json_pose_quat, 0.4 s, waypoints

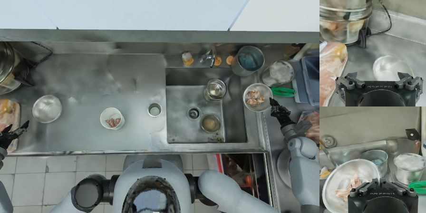R 395 -632 217, 88 3 -48, -4 -99 -13, 5. L 287 697 154, 78 0 -62, 17 -96 21, 101. Camera 152 -5 1147, 21 -3 -98, -1 -100 3
{"right": {"position": [0.395, -0.632, 0.217], "rotation": [0.045, -0.859, 0.050, -0.508], "gripper": 0.005}, "left": {"position": [0.287, 0.697, 0.154], "rotation": [0.059, 0.893, 0.121, 0.429], "gripper": 0.101}}

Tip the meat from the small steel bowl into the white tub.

{"right": {"position": [0.407, -0.545, 0.278], "rotation": [0.068, -0.841, -0.044, -0.535], "gripper": 0.000}, "left": {"gripper": 0.102}}
